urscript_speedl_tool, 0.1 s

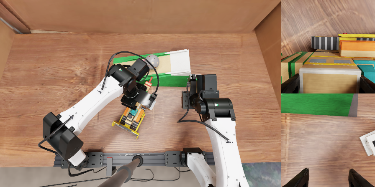R 207 658 207, -2 91 42, 100 0 4, 42. L -12 692 204, 24 97 -9, -46 3 -89, 63. Camera 850, 0 95 33, 100 0 0

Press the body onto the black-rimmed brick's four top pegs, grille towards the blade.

speedl(in_tool([0.000, 0.000, 0.000, 0.00, 0.00, 0.00]), a=5) # right
rq_move(133) # right
speedl(in_tool([0.003, -0.003, -0.004, 0.02, 0.02, -0.04]), a=5) # left
rq_move(193) # left
